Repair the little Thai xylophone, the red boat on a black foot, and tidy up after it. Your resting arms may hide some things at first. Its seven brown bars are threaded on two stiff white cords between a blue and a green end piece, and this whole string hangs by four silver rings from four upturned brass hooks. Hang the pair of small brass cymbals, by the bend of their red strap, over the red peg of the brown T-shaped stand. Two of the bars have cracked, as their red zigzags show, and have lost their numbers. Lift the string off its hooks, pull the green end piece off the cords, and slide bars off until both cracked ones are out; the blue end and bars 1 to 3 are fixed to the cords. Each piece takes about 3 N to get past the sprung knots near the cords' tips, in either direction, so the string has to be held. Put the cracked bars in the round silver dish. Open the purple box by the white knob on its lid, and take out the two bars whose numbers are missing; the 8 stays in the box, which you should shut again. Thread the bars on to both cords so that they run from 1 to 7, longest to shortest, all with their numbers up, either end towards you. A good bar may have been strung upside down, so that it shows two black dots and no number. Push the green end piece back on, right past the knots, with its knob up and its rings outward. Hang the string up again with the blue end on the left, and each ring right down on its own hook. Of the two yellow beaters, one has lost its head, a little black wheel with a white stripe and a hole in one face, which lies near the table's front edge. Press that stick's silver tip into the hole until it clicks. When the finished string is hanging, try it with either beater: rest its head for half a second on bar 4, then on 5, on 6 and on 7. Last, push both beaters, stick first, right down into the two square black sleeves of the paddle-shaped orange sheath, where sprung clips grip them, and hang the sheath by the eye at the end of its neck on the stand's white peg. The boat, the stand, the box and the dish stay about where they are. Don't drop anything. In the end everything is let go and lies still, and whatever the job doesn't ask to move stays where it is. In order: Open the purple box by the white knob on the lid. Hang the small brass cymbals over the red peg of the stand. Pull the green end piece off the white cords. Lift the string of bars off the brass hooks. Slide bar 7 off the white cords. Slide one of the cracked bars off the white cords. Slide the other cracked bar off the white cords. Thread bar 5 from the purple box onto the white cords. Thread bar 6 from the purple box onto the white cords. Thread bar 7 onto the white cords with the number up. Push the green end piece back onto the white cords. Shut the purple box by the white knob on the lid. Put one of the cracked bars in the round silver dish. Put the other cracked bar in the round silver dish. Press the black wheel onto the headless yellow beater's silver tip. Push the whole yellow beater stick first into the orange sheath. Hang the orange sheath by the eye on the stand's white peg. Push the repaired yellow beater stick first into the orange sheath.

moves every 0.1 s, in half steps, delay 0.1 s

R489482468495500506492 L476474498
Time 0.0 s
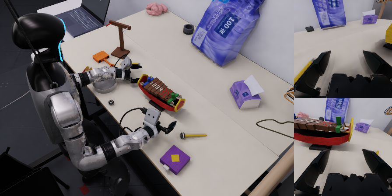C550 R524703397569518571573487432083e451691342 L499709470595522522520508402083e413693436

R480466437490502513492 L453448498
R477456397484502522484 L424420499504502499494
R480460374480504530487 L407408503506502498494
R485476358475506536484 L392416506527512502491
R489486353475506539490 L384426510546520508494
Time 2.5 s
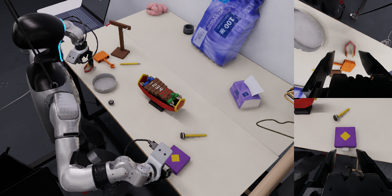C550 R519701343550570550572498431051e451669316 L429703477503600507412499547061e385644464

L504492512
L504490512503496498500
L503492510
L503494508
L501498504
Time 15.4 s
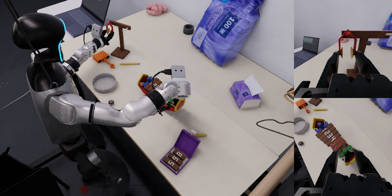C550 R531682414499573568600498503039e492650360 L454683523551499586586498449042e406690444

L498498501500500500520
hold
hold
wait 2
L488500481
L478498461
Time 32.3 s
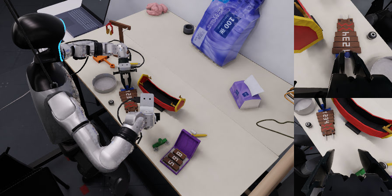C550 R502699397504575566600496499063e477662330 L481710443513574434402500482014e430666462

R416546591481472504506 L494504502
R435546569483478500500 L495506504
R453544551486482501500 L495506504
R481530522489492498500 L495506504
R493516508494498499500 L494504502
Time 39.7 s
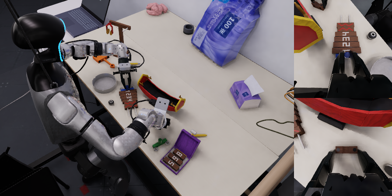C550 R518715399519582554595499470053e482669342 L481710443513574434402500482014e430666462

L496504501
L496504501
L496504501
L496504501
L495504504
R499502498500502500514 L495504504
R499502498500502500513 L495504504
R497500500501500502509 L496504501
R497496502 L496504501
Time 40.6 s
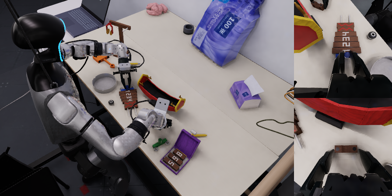C550 R518715399520582553595497469065e482669342 L481710443513574434402500482014e430666462

R498498501 L496504501
R500498503 L495504504
L495504504
R500474500 L495504504
R498452501 L496504501
R465440524500484500506 L496504501
R433440543500468500506 L495504504
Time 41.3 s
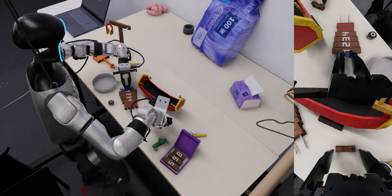C550 R518711399519582554595497470067e482668342 L481710443513574434402500482014e430666462

R405462557500458500508 L495504504
R392482559498454501505 L497504502
R387500563498454501500 L496504501
R387508563498452501500 L496504501
R409516549497462500500 L496504501
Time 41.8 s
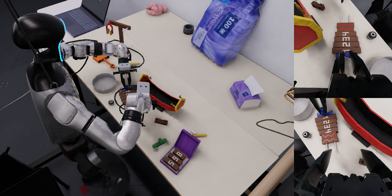C550 R497704413501581558600498501075e485667346 L481710443513574434402500482014e430666462

R432520536497470500500 L496504501
R466516518498484497500 L496504501
R486508508499492498500 L496504501
R498502504 L497504502
R498500504 L495504504
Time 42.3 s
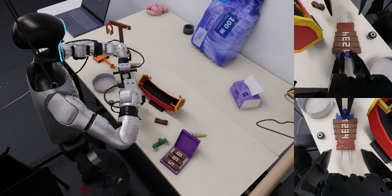C550 R486707418491582556598499517075e485669351 L481710443513574434402500482014e430666462

L496504501
L496504501
L496504501
L496504501
L496504501
L495504504
L495504504
L495504504
L496504501
R500514503 L496504501
R498530507500498500500 L495504504
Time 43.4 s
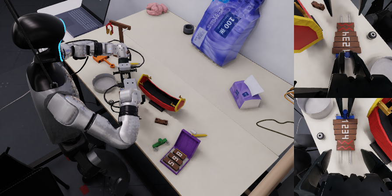C550 R486707419491582557598498518075e485669352 L481710443513574434402500482014e430666462

R498538507 L495504504
R498540504 L495504504
R497530502 L496504501
R498524501 L496504501
R500514500 L496504501
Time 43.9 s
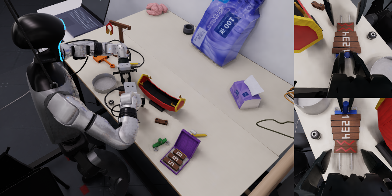C550 R485713420491582557598498519075e484672352 L481710443513574434402500482014e430666462

R499508498 L495504504
R496504498500500500470 L495504504
R496504498500500500471 L495504504
R496502498500500500484 L496504501
R499502498500500500487 L496504501
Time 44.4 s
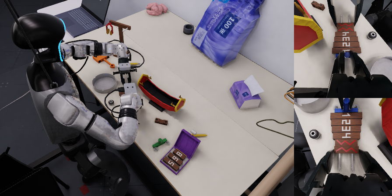C550 R485715420490582557598498519059e483672352 L481710443513574434402500481014e430666462

R499502498500500500487 L496504501
R499502498500500500487 L495504504
R502502483 L495504504
R506500465 L496504501
R508500451 L496504501
R510500447 L496504501
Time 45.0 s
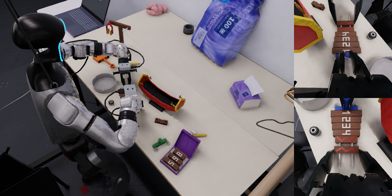C550 R486715417491581557598498519059e483671349 L481710443513574434402500481014e430666462

R508500451 L495504504
R508500454 L497504502
R509500456 L497504502
R511500452 L496504501
R510498457 L496504501
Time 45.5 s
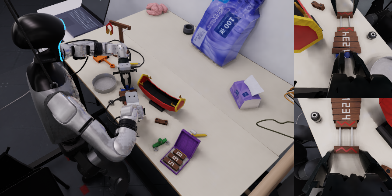C550 R488715407491581557598498519059e481668339 L481710443513574434402500481014e430666462

R509498466 L496504501
R506498481 L496504501
R503498490 L496504501
R502498496 L496504501
R502498496 L496504501
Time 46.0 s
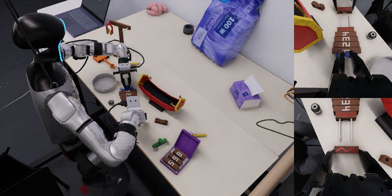C550 R489715402491582557598498519059e480666335 L481710443513574434402500481014e430666462

R502498496 L496504501
R502498496 L496504501
L497504502
L497504502
L496504501
L496504501
L496504501
L497504502
L496504501
R508482487500524500490 L496504501
R515462474500550500490 L496504501
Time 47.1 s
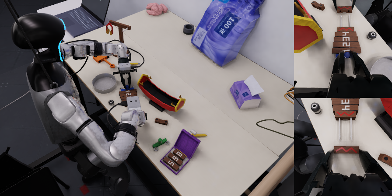C550 R489714401492582557598498517059e479666334 L481710443513574434402500481014e430666462

R523460458500576500490 L497504502
R530468450500588500490 L497504502
R535482443500596500490 L496504501
R535490441500596500490 L496504501
R529510445497580500490 L496504501
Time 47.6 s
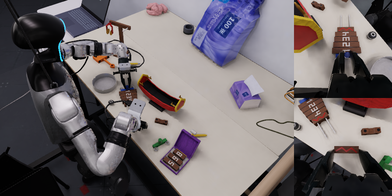C550 R495709391527581551590498456059e470673330 L481710443513574434402500481014e430666462

R521528454498566501490e460522490 L497504502
R511534474498538501490e475502484 L496504501
R502530493501516502490 L496504501
R498518501 L496504501
R497512500 L497504502
